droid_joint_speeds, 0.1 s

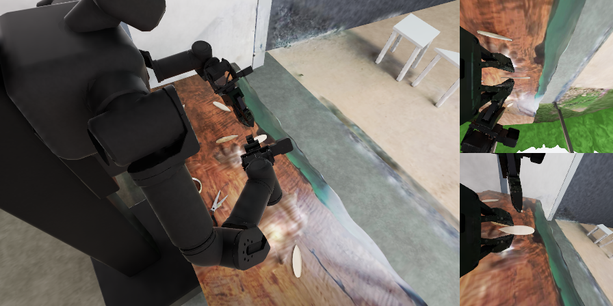R joints -7 -36 35 -98 -93 31 -17, 398 -45 102, 43 63 -64, -1 -71 -70, 26. L joints -19 16 -12 -83 95 73 35, 423 12 141, 18 -67 -72, 0 -73 69, 27. Camera -21 -528 960, 30 47 -83, 84 -54 0

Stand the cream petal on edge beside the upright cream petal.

[-0.04, 0.03, 0.03, 0.08, 0.03, 0.01, 0.19, 0.84, -0.03, 0.01, -0.16, 0.04, -0.03, -0.13, -0.10, 0.73]
